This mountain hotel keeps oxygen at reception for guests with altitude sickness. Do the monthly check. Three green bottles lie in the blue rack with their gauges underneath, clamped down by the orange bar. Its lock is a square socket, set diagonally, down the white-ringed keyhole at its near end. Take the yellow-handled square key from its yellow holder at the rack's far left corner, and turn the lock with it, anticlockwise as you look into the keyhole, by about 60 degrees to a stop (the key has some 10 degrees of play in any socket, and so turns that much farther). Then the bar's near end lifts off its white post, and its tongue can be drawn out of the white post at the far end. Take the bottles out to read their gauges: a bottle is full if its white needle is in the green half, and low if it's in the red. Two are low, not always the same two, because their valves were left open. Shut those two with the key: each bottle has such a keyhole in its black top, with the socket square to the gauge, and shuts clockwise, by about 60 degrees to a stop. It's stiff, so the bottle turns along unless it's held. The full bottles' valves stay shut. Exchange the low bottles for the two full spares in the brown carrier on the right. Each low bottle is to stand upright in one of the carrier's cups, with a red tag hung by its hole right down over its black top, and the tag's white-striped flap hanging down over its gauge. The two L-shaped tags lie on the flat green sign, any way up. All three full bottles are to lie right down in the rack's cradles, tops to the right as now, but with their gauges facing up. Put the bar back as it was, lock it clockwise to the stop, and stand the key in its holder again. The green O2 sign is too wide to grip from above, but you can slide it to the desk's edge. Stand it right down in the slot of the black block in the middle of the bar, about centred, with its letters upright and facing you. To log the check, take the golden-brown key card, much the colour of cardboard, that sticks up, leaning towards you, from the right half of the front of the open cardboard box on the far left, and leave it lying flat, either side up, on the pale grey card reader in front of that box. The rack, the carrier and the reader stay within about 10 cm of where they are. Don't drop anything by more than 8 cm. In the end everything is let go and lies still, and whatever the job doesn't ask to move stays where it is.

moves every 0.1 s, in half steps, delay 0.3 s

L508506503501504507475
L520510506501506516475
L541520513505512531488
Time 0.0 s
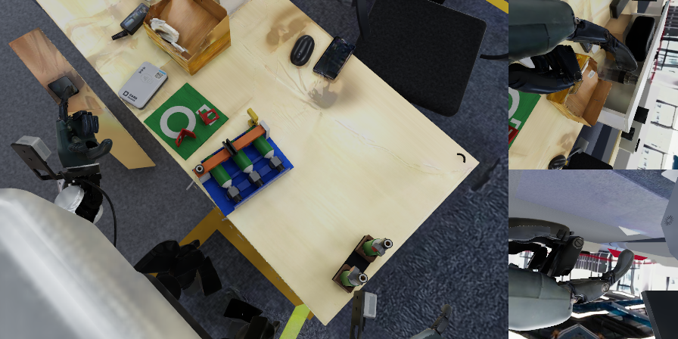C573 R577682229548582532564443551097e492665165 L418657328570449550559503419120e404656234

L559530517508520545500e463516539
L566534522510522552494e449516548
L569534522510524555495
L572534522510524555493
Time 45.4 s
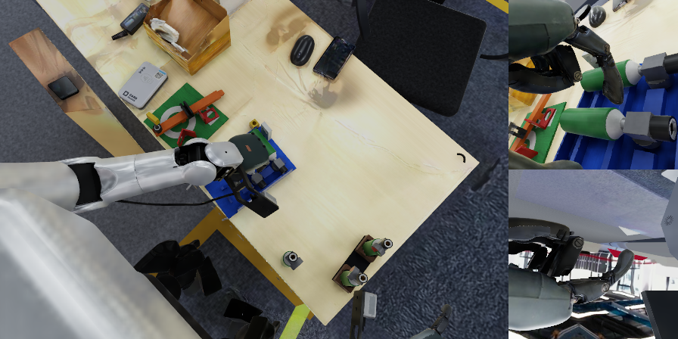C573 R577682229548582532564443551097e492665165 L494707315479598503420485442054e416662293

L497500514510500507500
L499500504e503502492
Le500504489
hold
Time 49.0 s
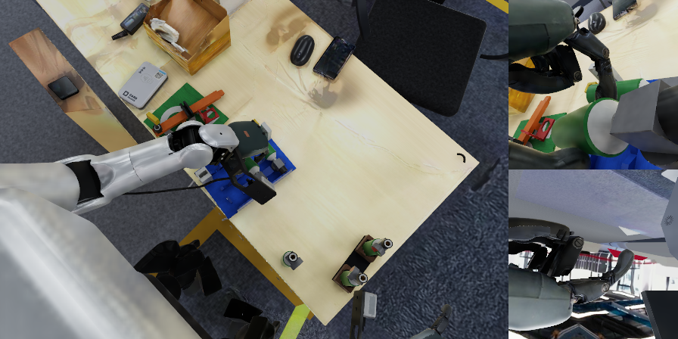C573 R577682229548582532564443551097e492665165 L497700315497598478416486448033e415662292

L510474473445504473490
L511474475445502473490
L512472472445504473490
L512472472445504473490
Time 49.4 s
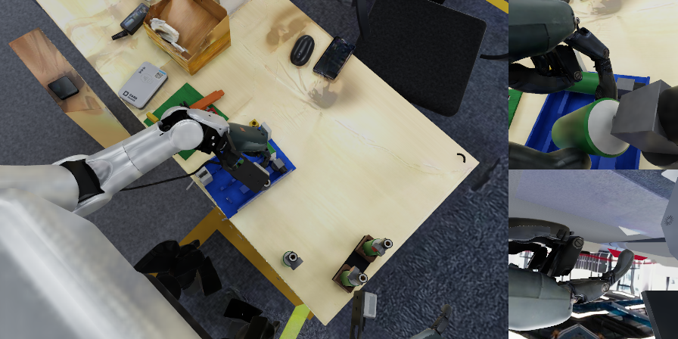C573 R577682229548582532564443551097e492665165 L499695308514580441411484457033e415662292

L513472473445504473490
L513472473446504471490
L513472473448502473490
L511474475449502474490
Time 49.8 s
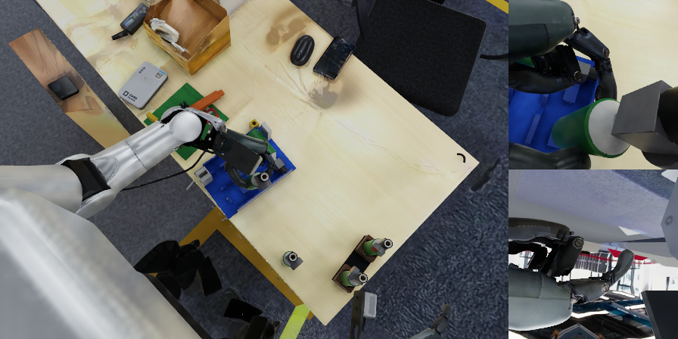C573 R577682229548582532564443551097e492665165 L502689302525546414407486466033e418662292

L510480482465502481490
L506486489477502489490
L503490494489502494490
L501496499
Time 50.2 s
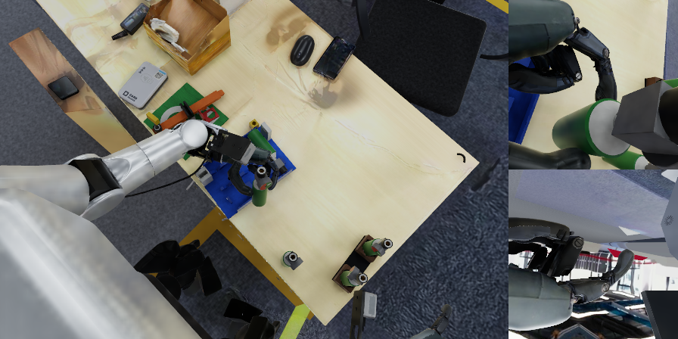C573 R577682229548582532564443551097e492665165 L504685297528510405405492471033e422661292

hold
hold
hold
R500500500500500500486 L511492506503492500490
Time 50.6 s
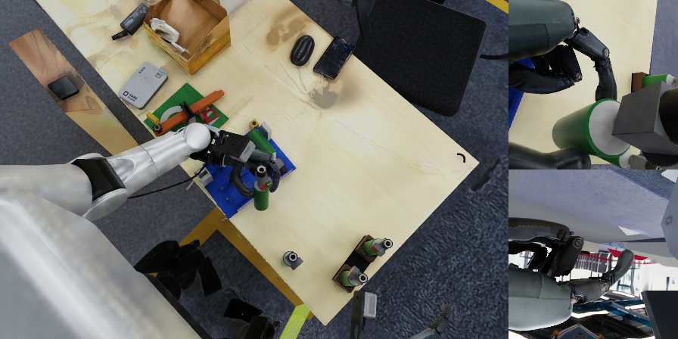C573 R577682229548582532564443551097e492665165 L504684296527505404404493472033e424661291

R500500500500500500486 L521488510506484500490
R500500500500500500480e521502470 L544476522513468502490
R500500500500500500486e529502461 L562468532520454506490
R503502494497498497481 L573456534521448504490
R500500500500500500487 L576456534524446504490
R497502500500500503481e530500465 L576456534524446504490e527496459
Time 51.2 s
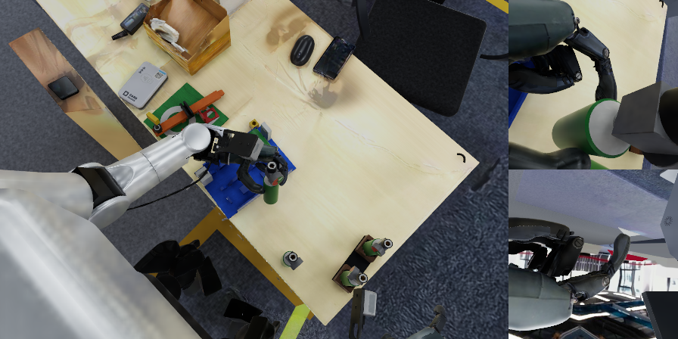C573 R578682229548582532564443551069e494665162 L513680301547516413413494451033e425662284

R499502501501500501486e537500455 L576456534523446503490e531492472
R503500494 L573460529523450506490
L575456527521452504490
Re536498465 L555466519516466502490
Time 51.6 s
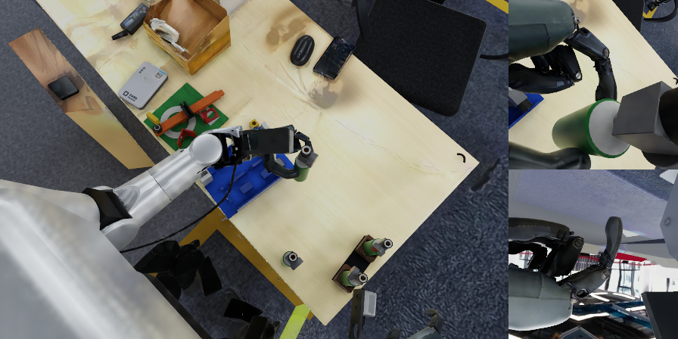C573 R578682229548582532564442551041e497665158 L529673309576533444440501420033e432661275

Re543498458 L535478510510480501490e518490519
R506500494 L514492506504490501490e500500523
L504498501
hold
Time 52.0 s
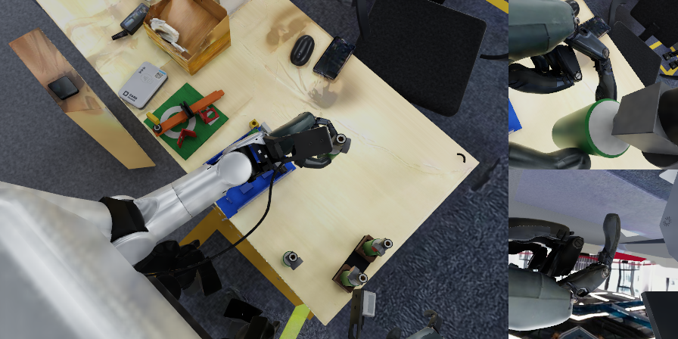C573 R578682229548582532564442551041e501665154 L540666314587540470464510407033e440658271

hold
hold
R499500504e507500499
R497494517508500506500e508504506
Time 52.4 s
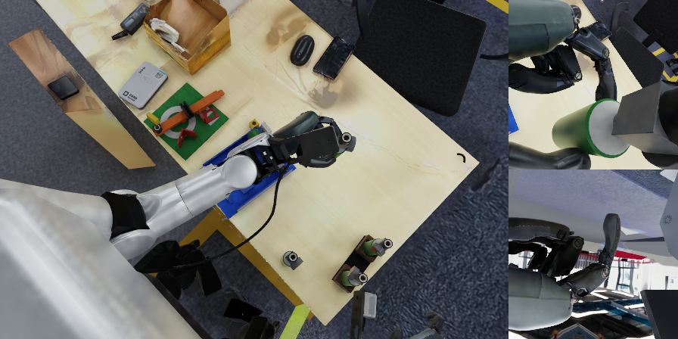C573 R577682229548582532564442551041e503665152 L541666314587541471464511407033e440658273

R495486538518498510500e514508517
R494478557527496513500e520512526
R491470571534494517500e527514533
R488462582538494521500e531514540
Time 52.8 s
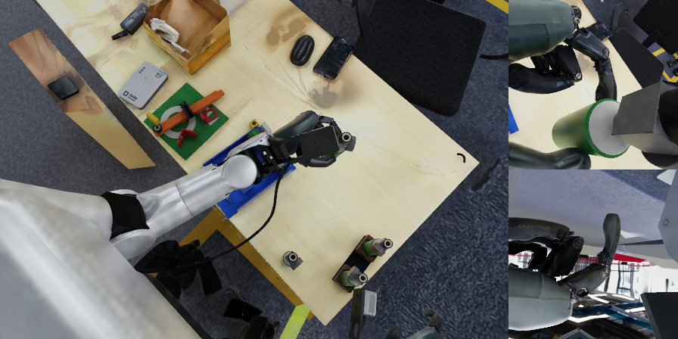C573 R576681234543581540566442547041e506666154 L541666314587541471464511407033e440658273

R485454590542492526500e536514546
R481448597545490529500e539514551
R477444599544488530500e543510555
R472440600542484534500e546508558
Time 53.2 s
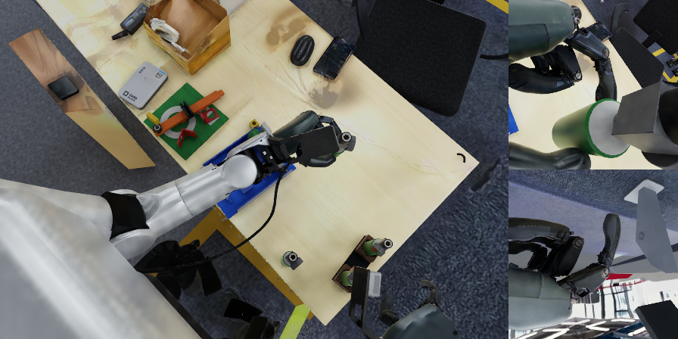C573 R573675249528574561574443536041e511668161 L541666314587541471464511407033e440658273

R470438597538482536500e548504560
R464438595534480537500e548500563
R460440590529480538500e546496561
R457442585524478538500e548492560
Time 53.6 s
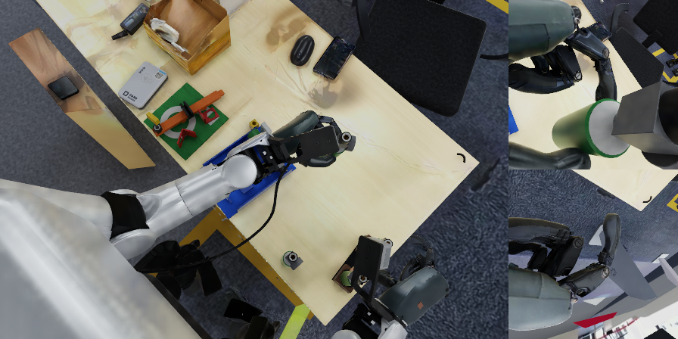C573 R565664269501556583584454529041e519669171 L541666314587541471464511407033e440658273

R456446577518478535500e545488557
R454452568514478531500e541486553
R454458559511478528500e538484547
R459466549505480525500e534484543
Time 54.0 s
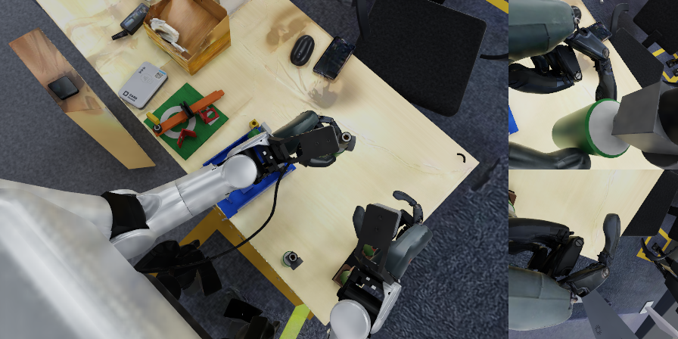C573 R555654286473537589589475537041e527668183 L541666314587541471464511407033e440658273

R464472541503484520500e528484537
R469478534501486516500e522486531
R477484522500488511500e517488523
R486490514500494508500e511492514
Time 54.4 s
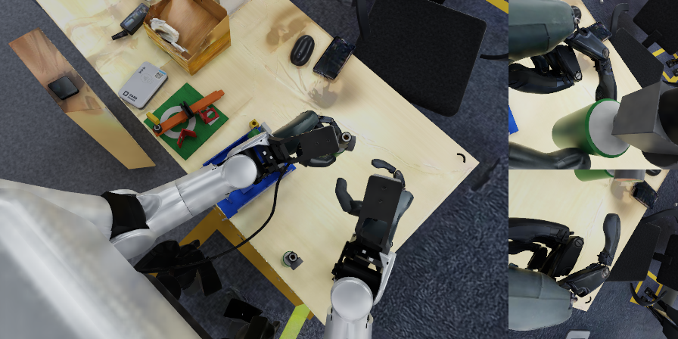C573 R546648297454525585587491549041e534666191 L541666314587541471464511407033e440658273

R494496506e506496506
hold
hold
hold
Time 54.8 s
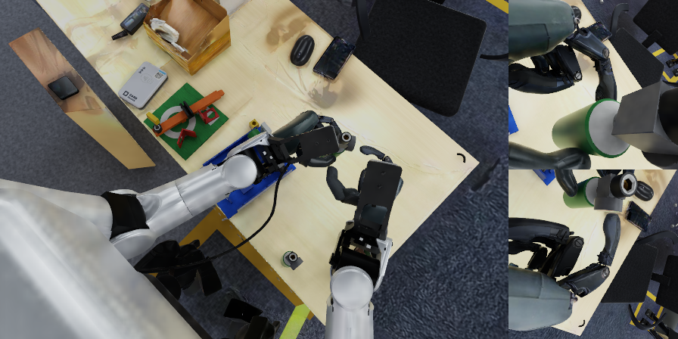C573 R543646300449522583585496553041e536664194 L541666314587541471464511407033e440658273

hold
R503502514
R508504528
R501504541500498497500
R495504547
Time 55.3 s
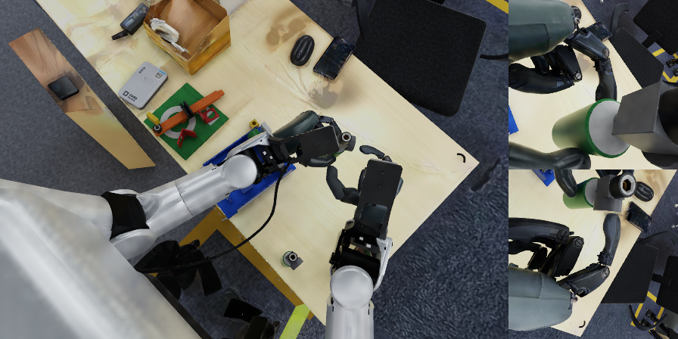C573 R543646301449522583585497553041e536664196 L541666314587541471464511407033e440658273

R486502539
R483500531
R489500517501500501460
R494498506501500501460
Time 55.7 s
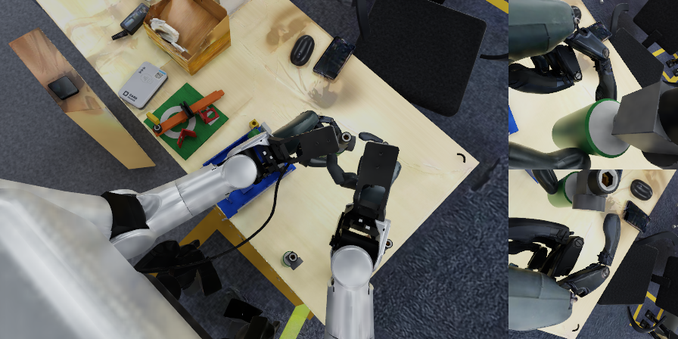C573 R543648309448523582584496554041e536662201 L541666314587541471464511407033e440658273

R499498501500500500486
R499500501500500500486
R497500500500500500486
hold
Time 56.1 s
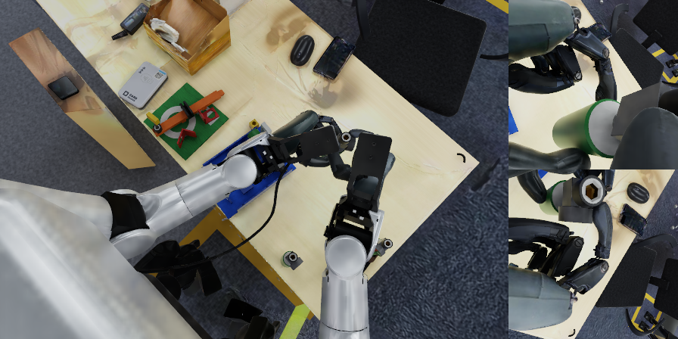C573 R541648311448523583584496554018e535661204 L541666314587541471464511407033e440658273

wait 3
L500500500500500500527
L500500500500500500527
L500500500500500500522
L500500500500500500507
L500500500500500500505
hold
hold
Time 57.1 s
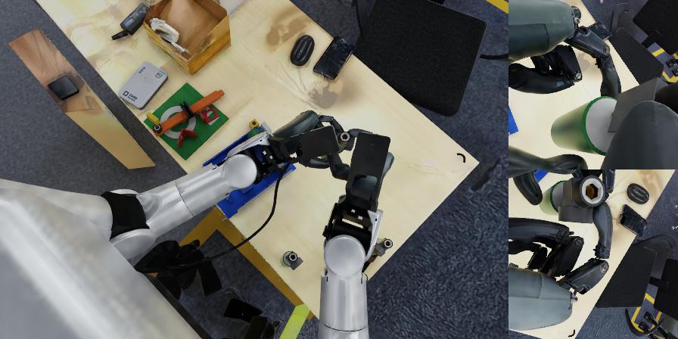C573 R541648311448523582584496554018e535661204 L541666314587541471464511407047e440658273

L486494506
L473486510
R497498491501492499490 L450484512499504501500
R490498482503484497490 L436480512497508500500e432524533
R482496459504468493490 L434492490494528503500e420522550
R474496439507454490490e564498442 L439508459493548504500
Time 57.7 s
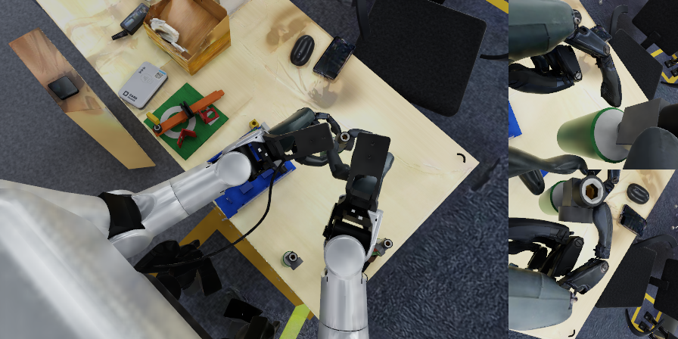C573 R540648310446522581583496556018e536661202 L536663314586540469462511408047e435660275

R474496428507448487490e574490438 L441512452490556504505
R478496426507446484490 L442512453490556504505
R475492426509444486490 L444510454490556504505
R472494426506446486490 L445508453489556503500
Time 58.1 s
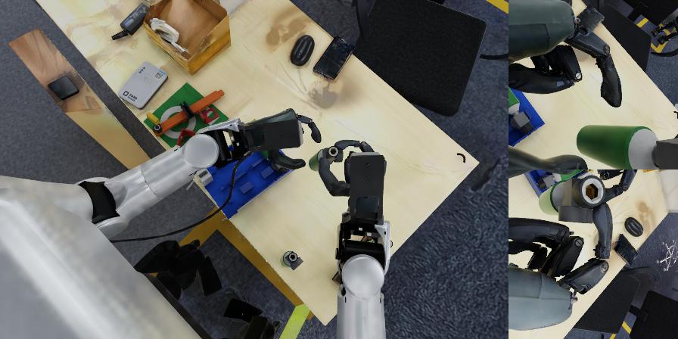C573 R533646299424521561561489579018e545661194 L523662307571538441435504424048e423663283

R472494435507448487490 L448510453489556503505
R471496442509450489490 L448512450489558503500
R461502446509446486490 L451510453490554504500
R448504444509440486490 L454510456490552504500
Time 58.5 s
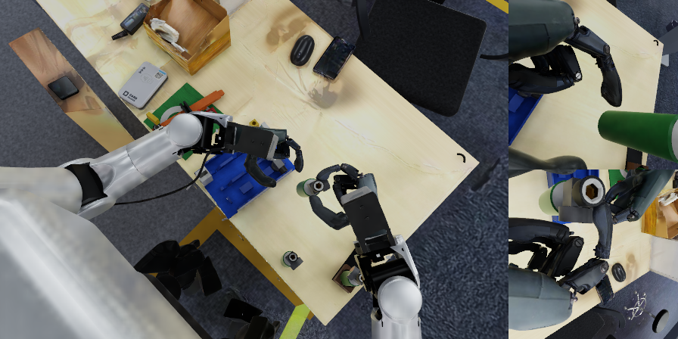C573 R525644284407526526522480596018e556656188 L512664296539532414409497458049e417662292

R445508459510442487490 L468506470493536501500
R444514471510448490490 L482504484496522501500
R456508484507464493490 L490504493499510501500
R470502493504478496490 Le494492520
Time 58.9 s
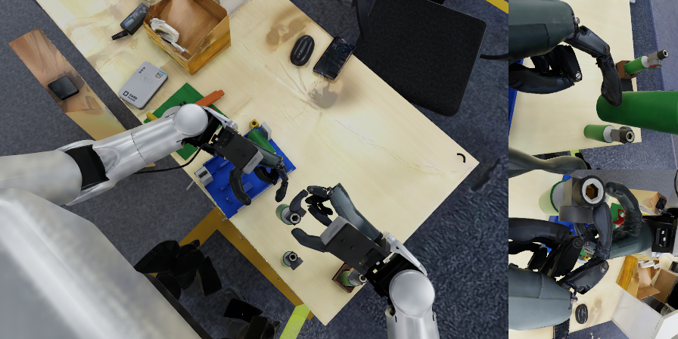C573 R514647272407534487478474594018e561652190 L503665287505525403400494493049e417659299

R487498498501490499490 Le493492518
R496496501
hold
hold
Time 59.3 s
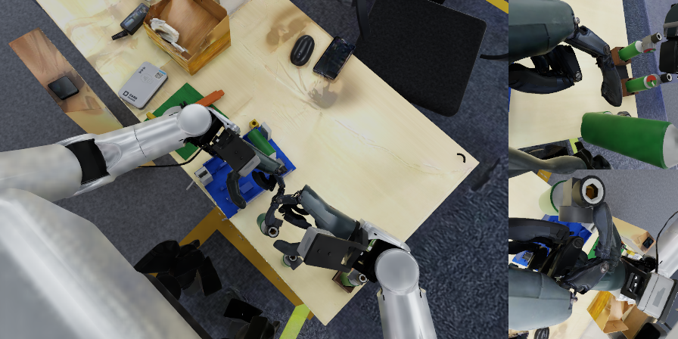C573 R507648269412538471460473587018e561650196 L501666285501524403400493497049e417658302

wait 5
L510502490
L521506482501502499500
L521512468
L519512459500504500500
L509512460
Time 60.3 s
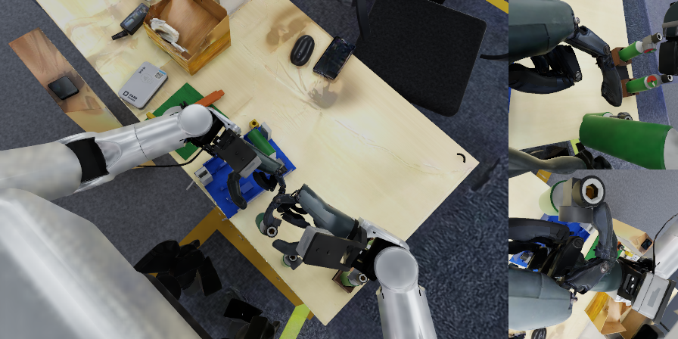C573 R507648269412538471460473587018e561650197 L503667284500525403400493498049e418658302

L502510467
L499506482500500500460
L500504492500500500460
L500502497500500500472
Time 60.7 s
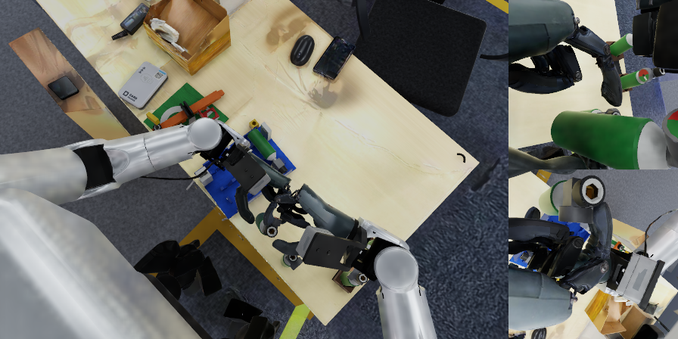C573 R507648269412538471460473587018e561650197 L506668277499525403400494499041e421659299

L500502497500500500472
L500502497500500500472
hold
hold
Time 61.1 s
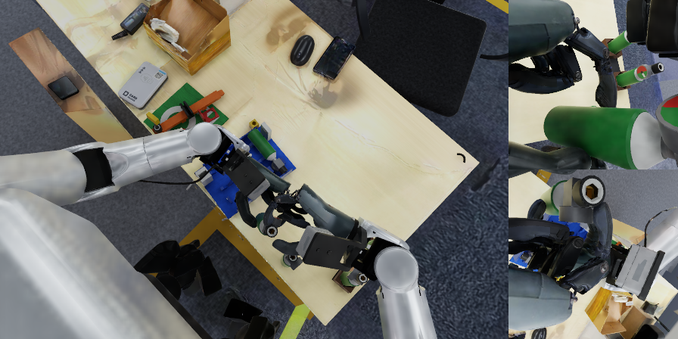C573 R507648269412538471460473587018e561650197 L505669276499525403400494499033e420659298

hold
hold
R500500500501500501525
R500500500501500501525
R500500500500500500516
R500502500500500500505
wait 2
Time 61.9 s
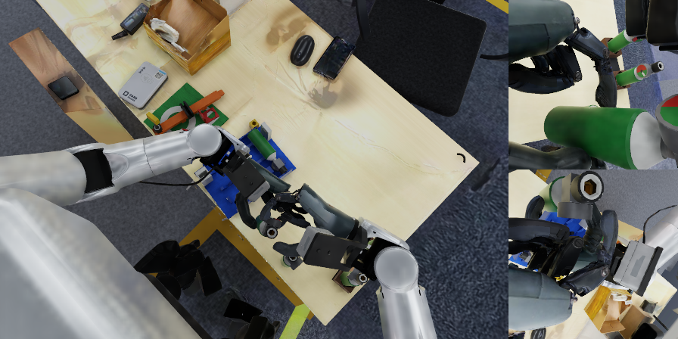C573 R507648269412537471460472587034e561650197 L505669276499525403400494500033e420659298

hold
R516494504 L498508513508494500490
R532488510 L496516524517490500490
R558488510500502492500 L487532547534480503490
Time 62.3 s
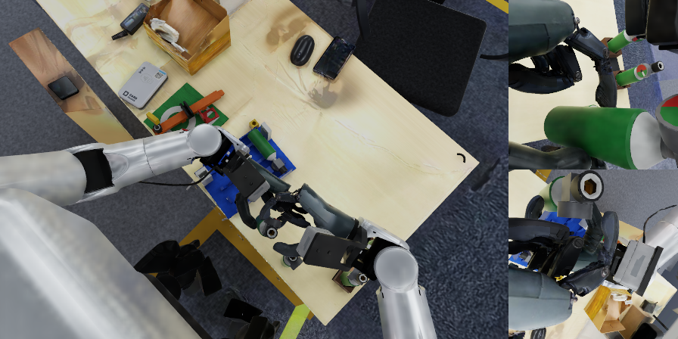C573 R507648269412537471460472587034e561649197 L505669276499525403400494500033e419659298

R576492509502504484500 L480544565548474503490
R588526486506510460500 L475550575555470502490
R589560462509516441500 L477552576558470502490
R594572450508518436500 L477552573557470503490
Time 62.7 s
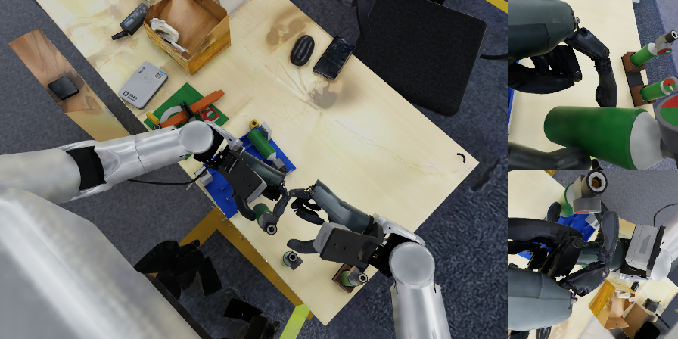C573 R517646271413541472459473587034e565646196 L504675285511548413401495485033e414659300

R594576447506518438500 L475552572557470503490
R591576444506518438500 L475552569557470503490
R590576443506518438500 L475554569557470503490
R587574445505516439505 L477554568557470503490
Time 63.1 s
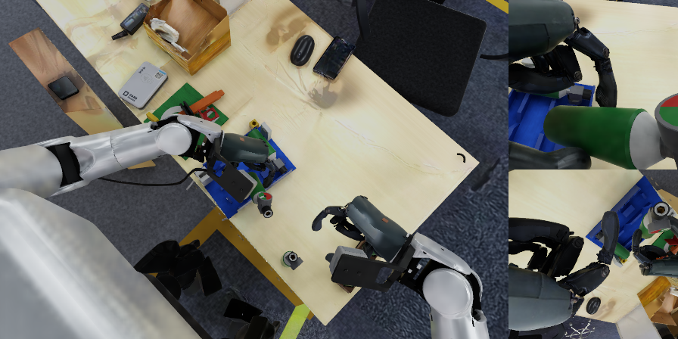C573 R535660263438577485460486591034e573641184 L499686301527580446408505462033e403659301

R582572447505516442505 L475556566557470503490
R561552459505512459500 L477556562552472505490
R537536469500508475500 L480558559548474503490
R517518483499504487500 L488552534527486502490
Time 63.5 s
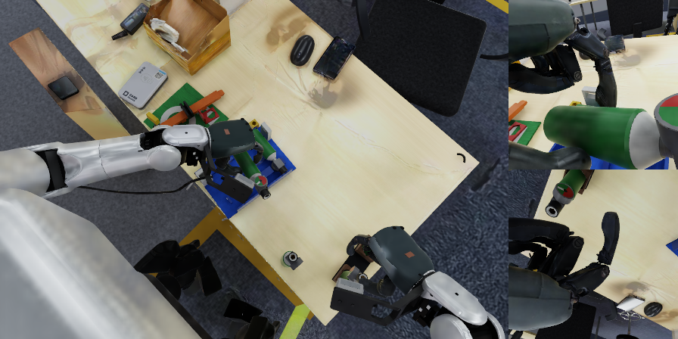C573 R553675254478597496468497595036e576638170 L495697317533594493418525448033e398660298

R504506493 L494550508508494503490
L500526500
L501508499
hold
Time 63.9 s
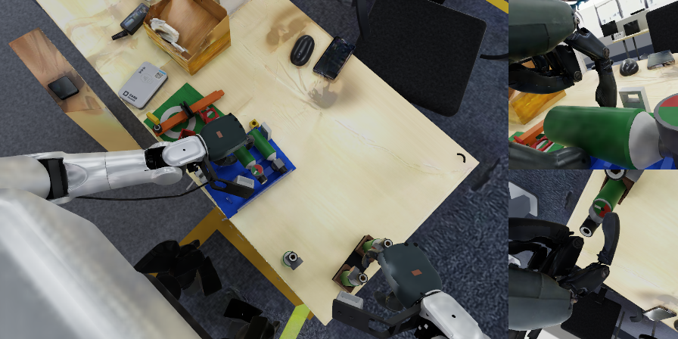C573 R557680250488599497471500596036e576636164 L492708325530594518424535445033e398661295

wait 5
R497512500 L500512500
R496524501 L500524500
R490540501 L499530499
R487548501 L500528500
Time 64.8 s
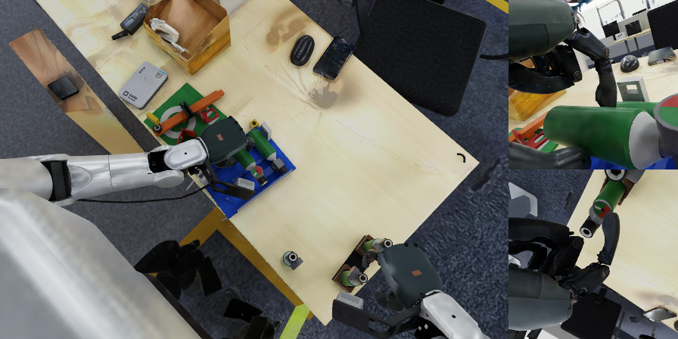C573 R558681250489599497471500596036e575637165 L492710326530594519425535445033e400661294

R487542498 L500524500
R490534499 L501518499
R493518501501498501461 L501514499
R494506500500498503461 L500512500
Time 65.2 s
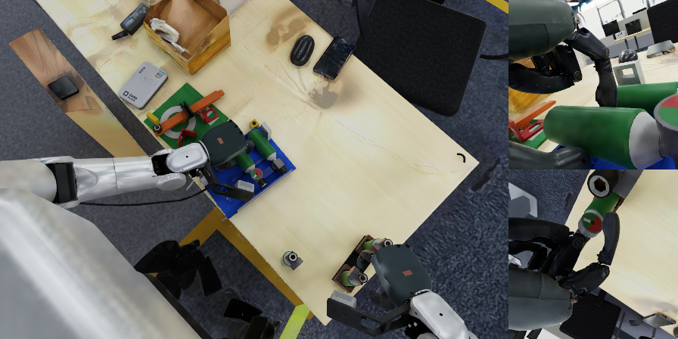C573 R556689250489599497471500596036e574639165 L492715326530594519425535445033e402662293

R497500500500500503485 L500506500500502500524
R499500501500500500485 L500502500500502500524
R499500501500500500485 L500500500500500500520
L499502499500500500506
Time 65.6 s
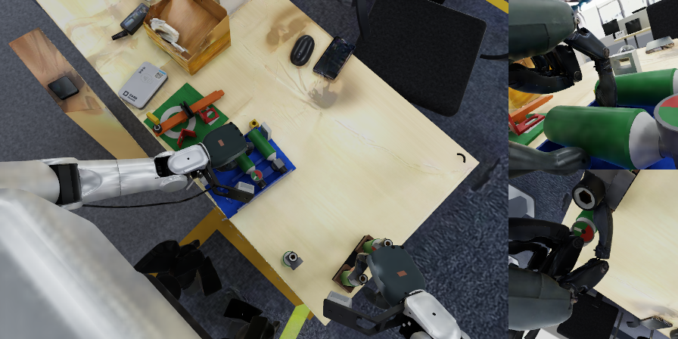C573 R556691250489599497470500595018e573640165 L492717325530594519424535445038e403662293

hold
hold
hold
hold
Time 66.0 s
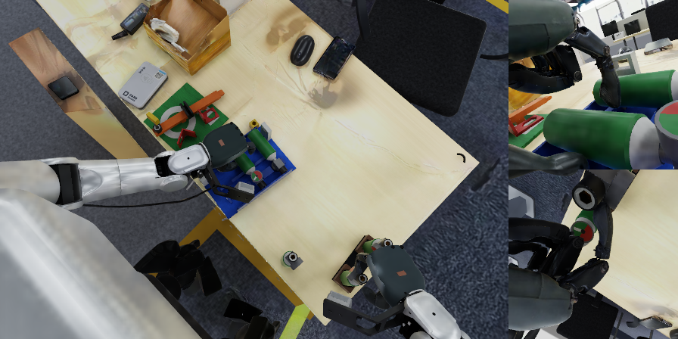C573 R556691250489599497470500595018e573640165 L492717326531593519424536445045e403662293

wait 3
L499486499
L496472499
L494448500
L494432500500498503500
L507436501508492520500
L521446502514488534500
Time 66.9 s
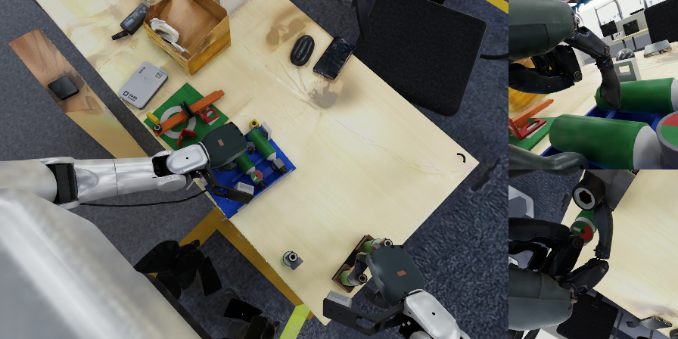C573 R555691250489599497470500595019e573640165 L491712324530594518424535445045e402662294

L545468506515490541505
L558490516515492547505e615504488
L562512523514494548506e627492487
L564524519510496544505
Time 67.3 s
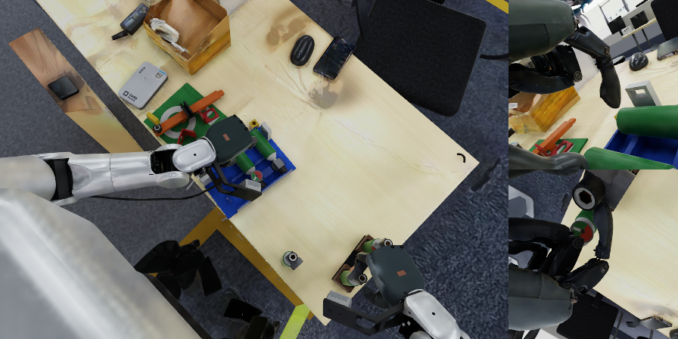C573 R555691250489599497470500595019e573640165 L494703325505596527421520442045e407661295

L547518519508498531505
L532506513504498518505
L514502509503498509500
L508496503
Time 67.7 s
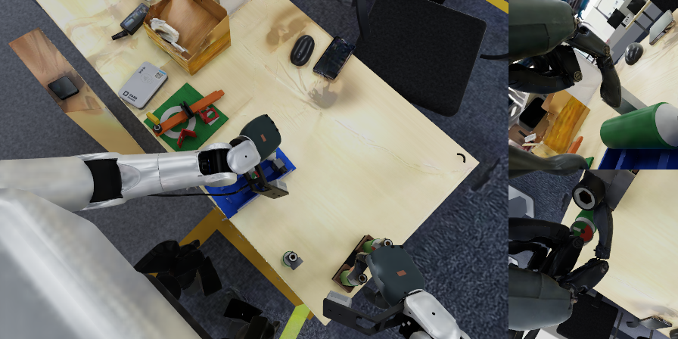C573 R555691250489599497470500595019e573640165 L505708329474590534420499441046e427659295

hold
hold
hold
hold
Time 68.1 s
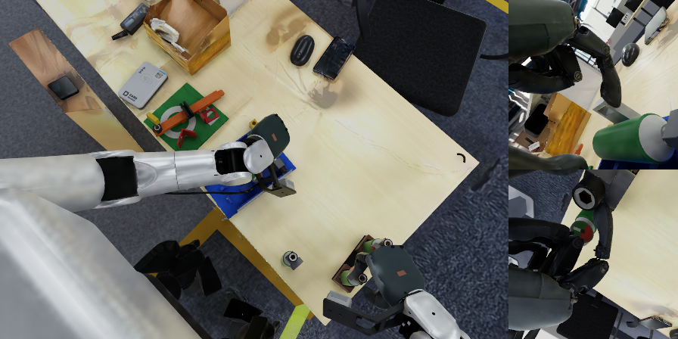C573 R555691250489599497470500595019e573640165 L507708330470589535420497440047e434656295

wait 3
L506508506
L511518509
L514530509
L514540509500500503500
L507536504
L504526499
L500514497500500500460
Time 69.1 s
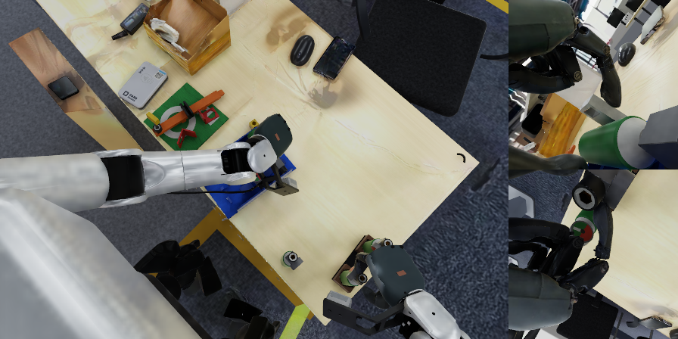C573 R555691250489599497470500595019e573640165 L509715332469588535421496439047e439654294

L500504497500500500460
L501500499499500499473
L501500499499500499472
L500500500500500500472
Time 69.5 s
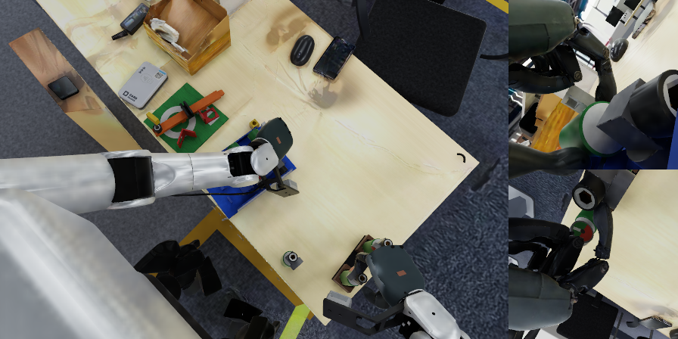C573 R555691250489599497470500595019e573640165 L509718332469588535421496439033e442653294

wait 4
L500486500
L500470500
L500450500497500497490
L501438499
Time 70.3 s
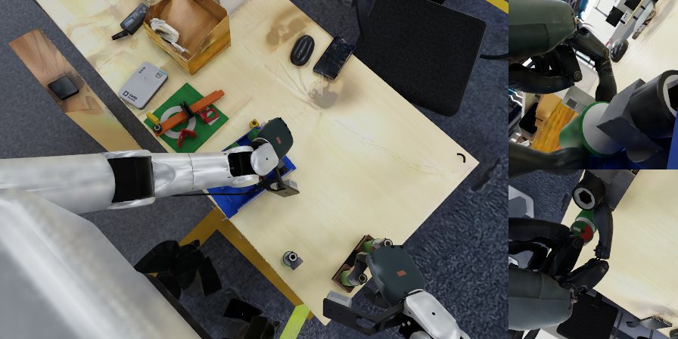C573 R555691250489599497470500595019e573640165 L509716331469588535420496440033e440653294

L510438487479500487490
L516444473459500478490
L519446470451500476490
L521448468449500474490
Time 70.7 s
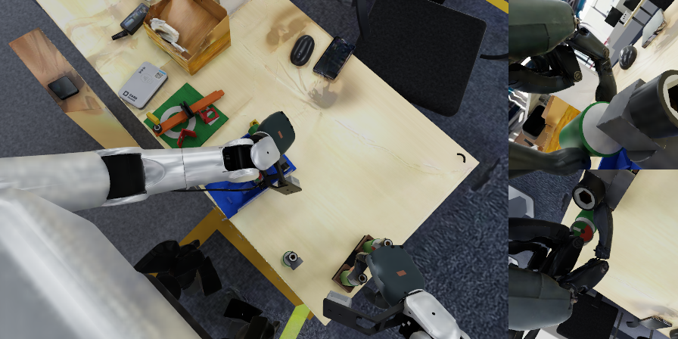C573 R555691250489599497470500595019e573640165 L510706329472592528420494440033e437655296

L520446466448500473490
L519448465446500474490
L517454466448500476490
L516456462448500473490
